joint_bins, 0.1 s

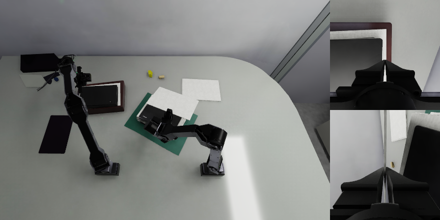R joints 64 103 53 -13 71 -28, 296 -60 170, 92 -27 -28, -26 10 -96, 3. L joints 24 138 130 -58 7 105, 523 496 133, 40 4 -92, 91 12 40, 0. Camera -198 -16 1028, 50 -1 -86, 0 -100 1

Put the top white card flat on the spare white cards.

117 121 115 158 120 104 0 127 137 140 122 126 127 0
